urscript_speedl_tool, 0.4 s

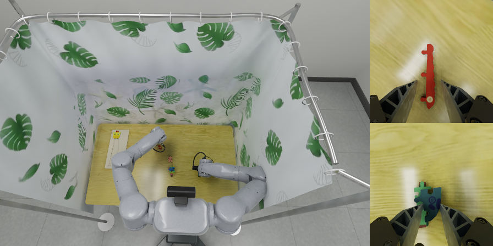R 126 1362 407, 2 97 24, 99 0 -11, 23. L -200 1380 610, -16 97 18, 77 0 64, 35. Camera 1407, 0 87 50, 100 0 0

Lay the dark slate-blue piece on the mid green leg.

speedl(in_tool([-0.019, -0.009, 0.007, -0.03, 0.00, 0.09]), a=5) # right
rq_move(204) # right
speedl(in_tool([0.000, 0.000, 0.000, 0.00, 0.00, 0.00]), a=5) # left
rq_move(143) # left
